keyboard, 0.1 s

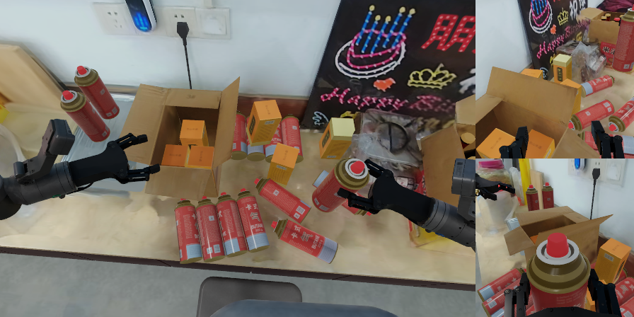R 221 478 209, -87 8 49, 49 1 87, 64. L -183 476 264, 87 22 45, 46 -1 -89, 71. Camera 837, 0 88 47, 100 0 0

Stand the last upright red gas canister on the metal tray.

R> a26 r4 q4 x40 L> d23 f1 s12 e4
